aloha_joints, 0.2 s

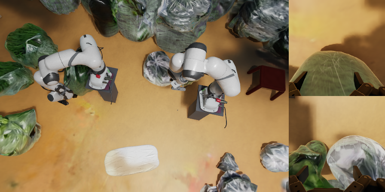R joints 106 45 -26 -140 -149 175 50, 130 -201 386, 34 3 -94, -9 100 0, 88. L joints 124 87 -6 -93 -33 155 -13, -121 833 128, 48 -12 -87, 22 98 -1, 88. Camera -595 -11 1901, 32 5 -95, 20 -98 2
[2.168, 1.521, -0.109, -1.626, -0.577, 2.697, -0.221, 1.00, 1.844, 0.779, -0.446, -2.440, -2.600, 3.057, 0.878, 1.00]

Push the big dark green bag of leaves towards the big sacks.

[2.158, 1.502, -0.135, -1.679, -0.590, 2.690, -0.212, 1.00, 1.844, 0.779, -0.446, -2.440, -2.600, 3.057, 0.878, 1.00]
